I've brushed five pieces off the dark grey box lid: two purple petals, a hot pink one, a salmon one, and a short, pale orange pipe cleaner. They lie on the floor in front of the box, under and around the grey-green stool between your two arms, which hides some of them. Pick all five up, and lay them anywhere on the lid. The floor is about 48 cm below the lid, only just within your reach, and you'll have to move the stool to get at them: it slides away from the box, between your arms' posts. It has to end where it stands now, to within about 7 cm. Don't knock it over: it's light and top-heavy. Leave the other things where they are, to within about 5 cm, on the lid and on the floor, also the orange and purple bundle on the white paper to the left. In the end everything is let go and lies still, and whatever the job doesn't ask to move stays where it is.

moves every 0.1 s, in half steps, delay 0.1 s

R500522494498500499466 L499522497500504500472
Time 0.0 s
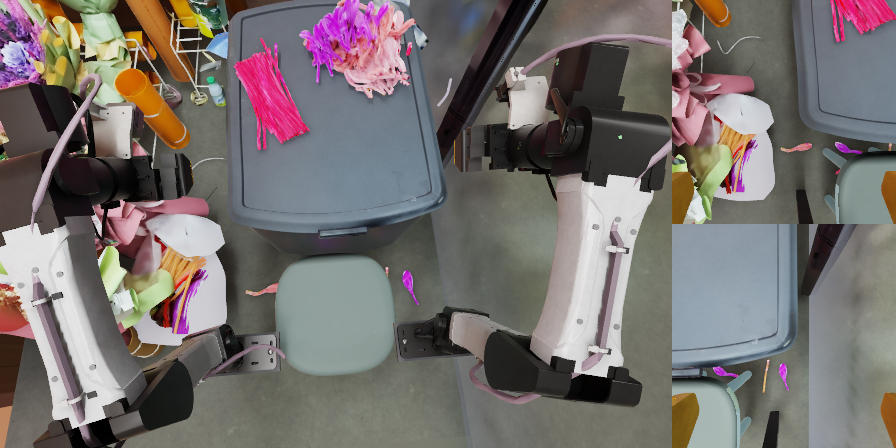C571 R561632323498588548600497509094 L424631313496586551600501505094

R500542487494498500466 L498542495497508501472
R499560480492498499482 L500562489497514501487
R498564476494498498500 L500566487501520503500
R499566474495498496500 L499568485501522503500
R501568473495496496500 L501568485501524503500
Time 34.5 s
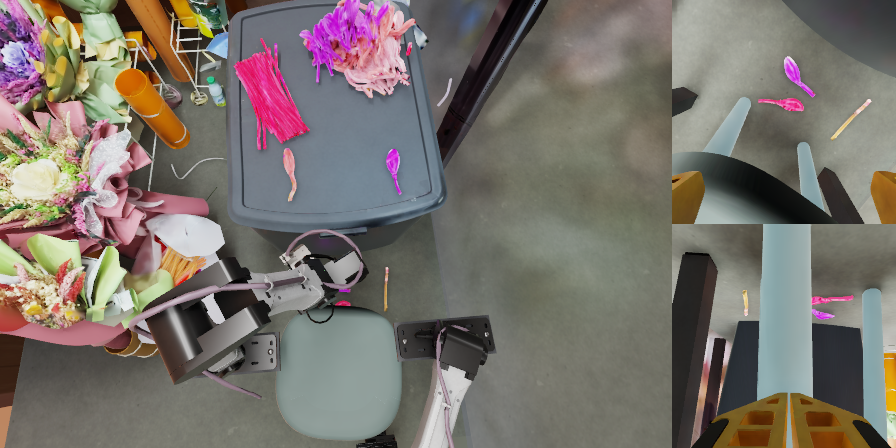C571 R522778203495560580401509487000 L486722283492597522580493560083

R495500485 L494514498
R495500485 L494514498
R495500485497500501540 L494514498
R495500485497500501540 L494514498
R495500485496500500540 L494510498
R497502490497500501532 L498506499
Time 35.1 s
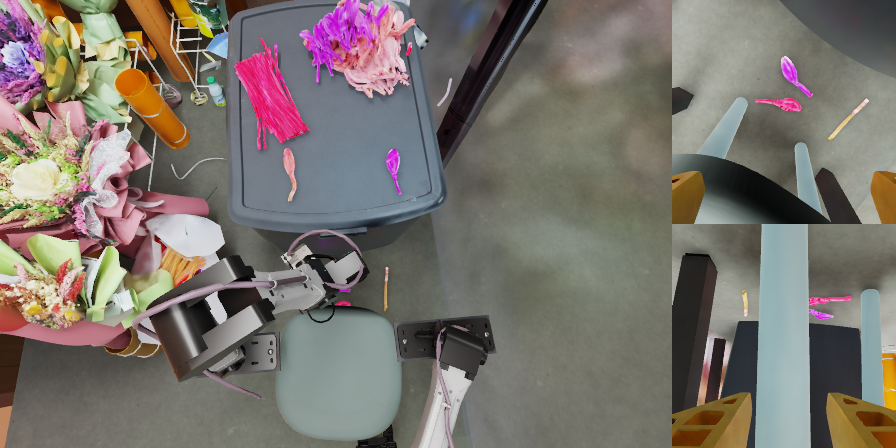C571 R522778202495561579401508487047 L486724283492597522580493560083

R500502496498500499523
R498502495497500501508
hold
hold
hold
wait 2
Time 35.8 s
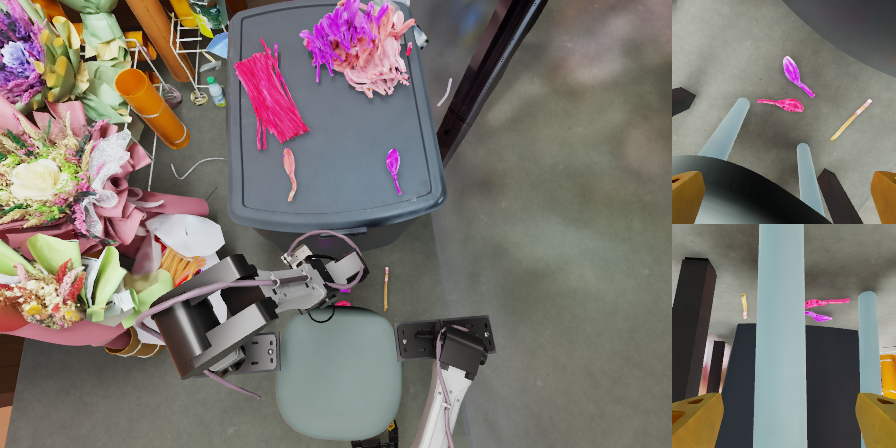C571 R522778201495562579401508487068 L486724283491597522580494560083

R501500503
R500502506500502500500
R501504513501504498500
R503504520501506498500
R503506527501508498500
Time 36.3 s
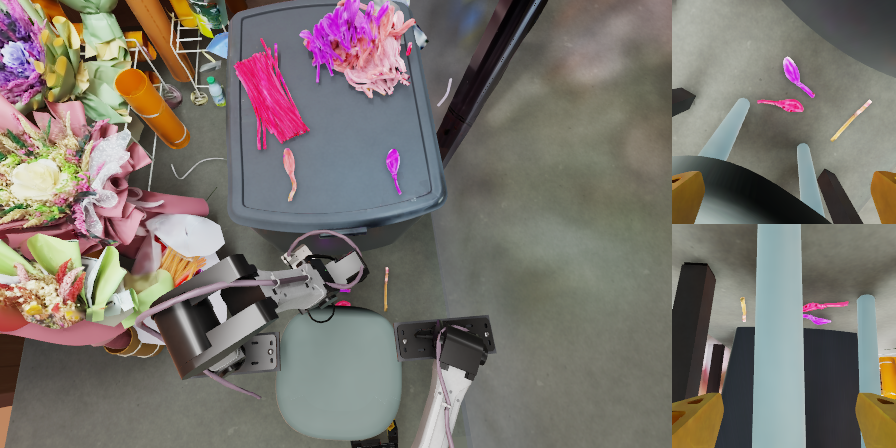C571 R522780202495563578401507487068 L485724283491597522580494560083

R500504528501510498500
R500504523501512498500
R501502522499512497500
R503502516499510497500
R505500517499510497500
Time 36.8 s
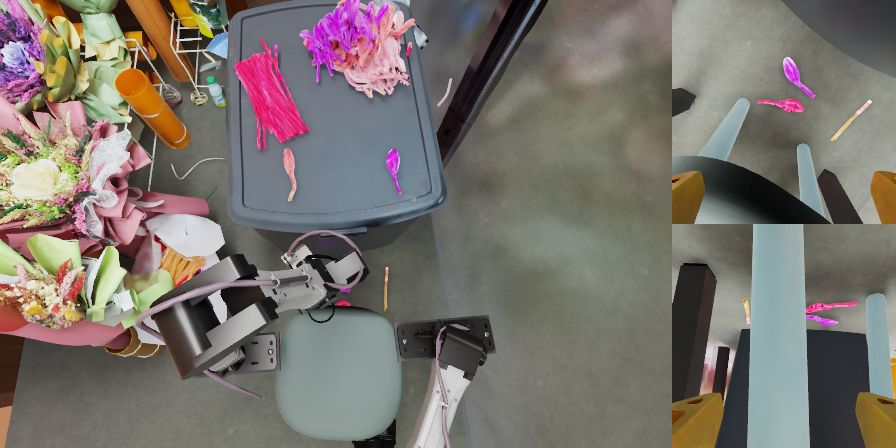C571 R521781206498562578401507492068 L485724283491597522580494560083

R504500512498510499500
R504498512499510497500
R501498509499510497500
R502498507498510499500
R502498505498508499500
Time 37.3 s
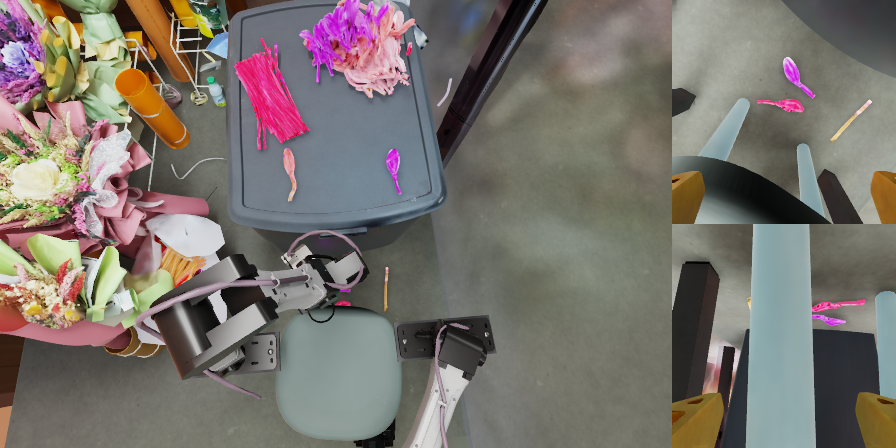C571 R521782208501563578400508495068 L485724283491597522580494560083

R503496503498506499500
R504496501498506499500
R502494501498506499500
R503494499498506499500
R501496498
